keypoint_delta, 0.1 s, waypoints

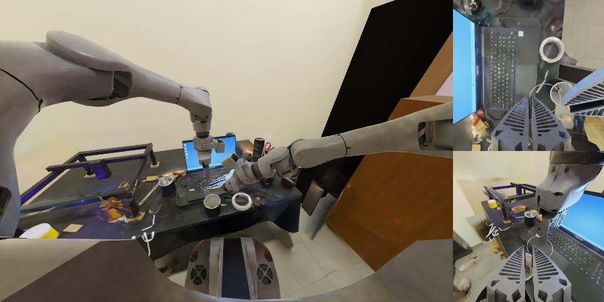R -72 445 433, -73 62 28, 35 0 94, 18. L -104 466 517, -1 100 -1, 31 0 -95, 3. Base. Camera 613, 0 51 86, 100 0 0

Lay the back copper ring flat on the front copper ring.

R501501499497498496500498504 L502498501499501506502501497 B500500501
